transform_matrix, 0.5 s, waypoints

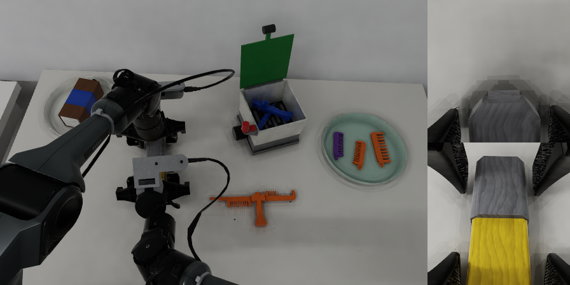R 392 178 14, 80 12 -59, 15 -99 1, 57. L 470 193 19, 13 2 -99, 15 -99 0, 59. Camera 89 31 688, 50 4 -86, 7 -100 0
right matrix: 0.582 0.154 0.798 0.392 0.098 -0.988 0.120 0.178 0.807 0.008 -0.590 0.014; gripper: 0.057
left matrix: 0.980 0.151 0.126 0.470 0.149 -0.989 0.023 0.193 0.128 -0.004 -0.992 0.019; gripper: 0.059

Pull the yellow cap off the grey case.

right matrix: 0.581 0.148 0.800 0.392 0.092 -0.989 0.116 0.179 0.809 0.006 -0.588 0.015; gripper: 0.018
left matrix: 0.980 0.151 0.128 0.470 0.149 -0.989 0.023 0.193 0.129 -0.003 -0.992 0.019; gripper: 0.020
